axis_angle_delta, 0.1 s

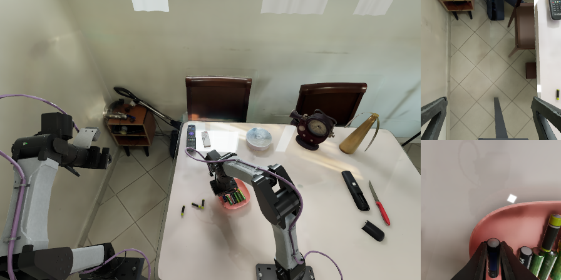R 304 -90 29, 0 0 -100, 42 -91 1, 13. L 277 356 305, 48 1 -88, -1 -100 -2, 90. Camera -109 -49 885, 64 2 -76, 4 -100 0

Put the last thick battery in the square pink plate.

right position: 0.3 -0.4 -0.3; rotation: 0.45 -0.84 0.30 0.1; gripper: 0.9
left position: 0.0 0.0 0.0
